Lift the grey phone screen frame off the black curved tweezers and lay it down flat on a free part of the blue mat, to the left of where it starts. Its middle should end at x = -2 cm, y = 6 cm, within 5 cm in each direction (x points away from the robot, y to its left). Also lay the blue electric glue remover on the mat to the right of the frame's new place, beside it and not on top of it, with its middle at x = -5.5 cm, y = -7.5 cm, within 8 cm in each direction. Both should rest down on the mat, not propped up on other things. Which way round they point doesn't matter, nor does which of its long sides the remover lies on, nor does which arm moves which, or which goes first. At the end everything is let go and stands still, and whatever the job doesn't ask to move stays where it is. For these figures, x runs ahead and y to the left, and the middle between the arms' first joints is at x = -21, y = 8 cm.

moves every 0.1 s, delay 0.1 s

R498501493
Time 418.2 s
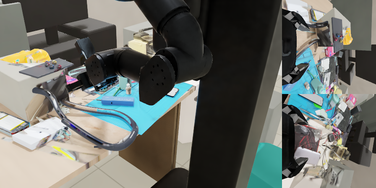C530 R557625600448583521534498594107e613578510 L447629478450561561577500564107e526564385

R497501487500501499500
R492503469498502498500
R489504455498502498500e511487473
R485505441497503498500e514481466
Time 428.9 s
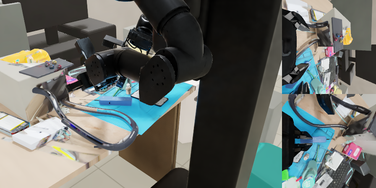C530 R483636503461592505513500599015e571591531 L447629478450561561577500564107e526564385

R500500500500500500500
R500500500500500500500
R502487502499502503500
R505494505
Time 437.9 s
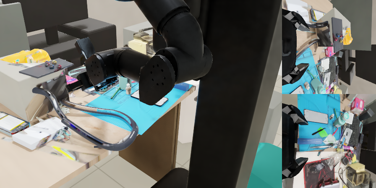C530 R543633539465590525557500582107e633543548 L447629478450561561577500564107e526564385

hold
hold
hold
hold
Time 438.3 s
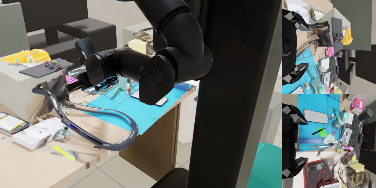C530 R542633539464590525557500582107e633543548 L447629478450561561577500564107e526564385

hold
hold
hold
hold
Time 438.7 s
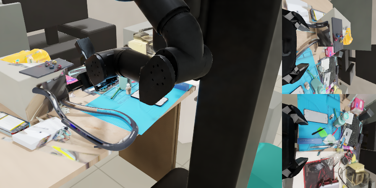C530 R543633539464590525557500582107e633543548 L447629478450561561577500564107e526564385

hold
hold
hold
hold
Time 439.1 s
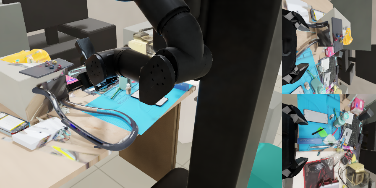C530 R543633539464590525557500582107e633543548 L447629478450561561577500564107e526564385

done
